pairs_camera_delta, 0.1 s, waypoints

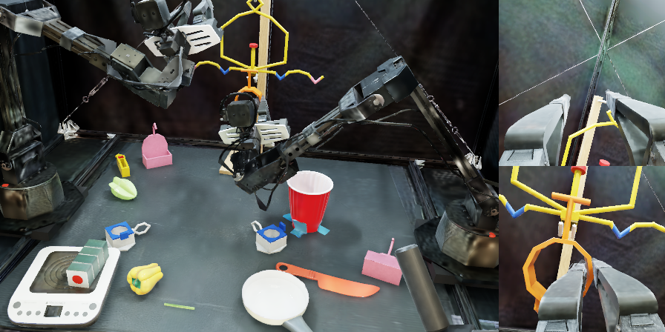R 25 -149 1061, 13 -83 54, 95 -6 -32, 4. L -102 -318 916, 19 -88 44, 88 -6 -48, 36. Camera 618, 4 -88 -47

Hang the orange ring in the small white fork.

R: position x=+0 y=+5 z=+14 rotation rx=+0.5 ry=+1.4 rz=+2.2 grip=-4 | L: position x=-1 y=+0 z=+0 rotation rx=+0.1 ry=+0.0 rz=-0.1 grip=+1
